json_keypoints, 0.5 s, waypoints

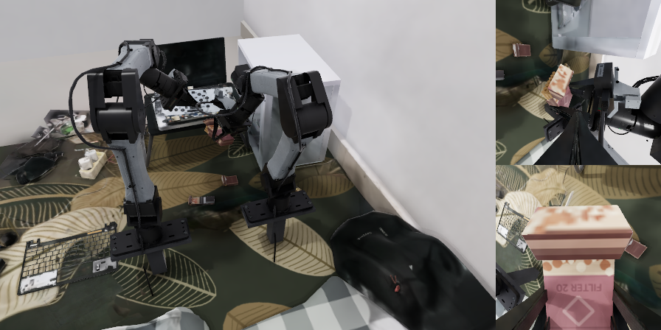R 235 -76 281, 20 52 -83, 45 -80 -39, 52. L 279 -12 382, 0 -74 -67, 3 -67 74, 0. Camera -610 113 942, 70 -23 -67, -30 -95 1
{"right": {"points": [210.5, -138.5, 380.1, 218.9, -47.3, 294.7, 251.0, -105.1, 266.3]}, "left": {"points": [280.0, 76.4, 462.3, 279.7, -19.1, 389.0, 279.2, -5.7, 374.2]}}

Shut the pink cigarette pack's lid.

{"right": {"points": [211.2, -140.7, 392.0, 225.0, -49.3, 307.9, 256.8, -105.7, 281.0]}, "left": {"points": [280.5, 75.9, 462.7, 280.3, -19.7, 389.4, 279.8, -6.2, 374.6]}}
